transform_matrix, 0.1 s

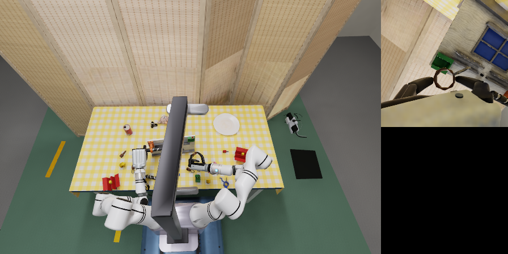R 370 -105 189, 98 17 -8, -19 85 -50, 36, tips -7 71 134, -6 129 141, -14 89 85, -32 88 81, -51 93 79. L 406 200 196, 72 -28 -64, 67 6 74, 22, tips 13 73 133, 16 119 139, 20 86 84, 37 87 77, 56 94 73. Camera -163 -44 1365, 53 -3 -85, -5 -100 1
right matrix: 0.015 -0.186 0.982 0.370 -0.502 0.848 0.168 -0.105 -0.865 -0.496 -0.081 0.189; gripper: 0.036; thumb: -0.007 0.071 0.134; index: -0.006 0.129 0.141; middle: -0.014 0.089 0.085; ring: -0.032 0.088 0.081; little: -0.051 0.093 0.079
left matrix: 0.166 0.675 0.719 0.406 0.958 0.061 -0.279 0.200 -0.233 0.735 -0.637 0.196; gripper: 0.022; thumb: 0.013 0.073 0.133; index: 0.016 0.119 0.139; middle: 0.020 0.086 0.084; ring: 0.037 0.087 0.077; little: 0.056 0.094 0.073

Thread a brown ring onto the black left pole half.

right matrix: 0.145 -0.273 0.951 0.382 -0.570 0.763 0.306 -0.085 -0.809 -0.587 -0.045 0.193; gripper: 0.000
left matrix: 0.166 0.675 0.719 0.406 0.958 0.061 -0.279 0.200 -0.232 0.735 -0.637 0.195; gripper: 0.000
